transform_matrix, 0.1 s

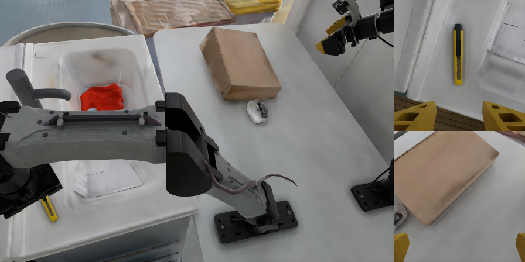R 417 -125 214, 55 51 -66, 67 -74 -2, 94. L 102 653 146, 23 10 -97, 42 -91 0, 40. Camera -169 448 670, 56 -21 -80, -23 -97 9
right matrix: 0.499 0.670 0.549 0.417 0.435 -0.742 0.510 -0.125 0.749 -0.016 -0.662 0.214; gripper: 0.094
left matrix: 0.878 0.421 0.228 0.102 0.408 -0.907 0.104 0.653 0.251 0.002 -0.968 0.146; gripper: 0.040

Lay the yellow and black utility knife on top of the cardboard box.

right matrix: 0.499 0.669 0.550 0.417 0.435 -0.743 0.509 -0.125 0.749 -0.014 -0.662 0.214
left matrix: 0.877 0.418 0.238 0.096 0.405 -0.908 0.104 0.666 0.260 0.005 -0.966 0.140
